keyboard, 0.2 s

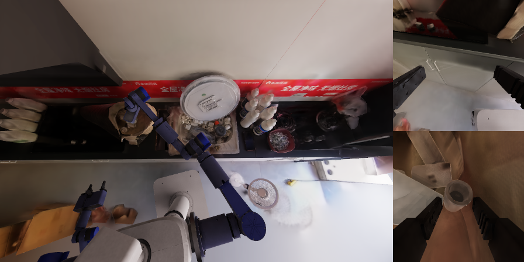R -396 759 356, -34 91 25, 32 -14 94, 37. L -675 936 -97, -21 53 82, 97 0 25, 82. Base. Head -28 47. Camera 1050, 0 96 29, 100 0 0

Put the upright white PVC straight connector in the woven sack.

R> a1 r2 z5
